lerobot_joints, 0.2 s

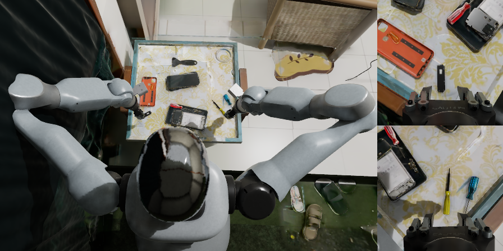R joints -122 -43 55 112 101 -27 5, 406 -217 77, 17 17 -97, 70 -72 0, 47. L joints -52 -46 117 -109 -90 38 0, 397 205 68, 7 -10 -99, -85 -53 -1, 52. Camera -40 -26 1278, 30 0 -95, 2 -100 1
{"right_j1.pos": -121.9, "right_j2.pos": -42.5, "right_j3.pos": 54.6, "right_j4.pos": 111.5, "right_j5.pos": 101.1, "right_j6.pos": -26.7, "right_j7.pos": 5.4, "right_grip.pos": 47, "left_j1.pos": -52.4, "left_j2.pos": -46.0, "left_j3.pos": 116.9, "left_j4.pos": -109.1, "left_j5.pos": -90.2, "left_j6.pos": 38.2, "left_j7.pos": -0.1, "left_grip.pos": 51}

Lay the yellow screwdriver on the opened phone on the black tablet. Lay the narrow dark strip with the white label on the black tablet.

{"right_j1.pos": -124.6, "right_j2.pos": -46.7, "right_j3.pos": 53.9, "right_j4.pos": 109.0, "right_j5.pos": 103.0, "right_j6.pos": -23.1, "right_j7.pos": 5.5, "right_grip.pos": 40, "left_j1.pos": -52.2, "left_j2.pos": -50.1, "left_j3.pos": 120.8, "left_j4.pos": -107.0, "left_j5.pos": -92.2, "left_j6.pos": 33.2, "left_j7.pos": -0.2, "left_grip.pos": 44}
